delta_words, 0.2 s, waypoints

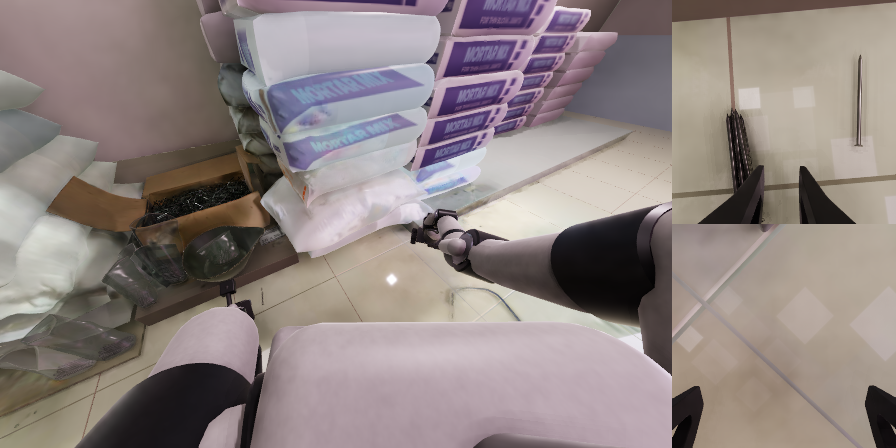R 387 657 526, 11 94 33, 95 0 -30, 89. L -333 678 252, -22 83 52, 93 1 38, 19. Base. Camera 739, 0 71 71, 100 1 0

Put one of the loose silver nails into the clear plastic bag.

R up 1 tipaway 0 close 1 L up 1 away 1 tipaway 0 open 1 B519493488
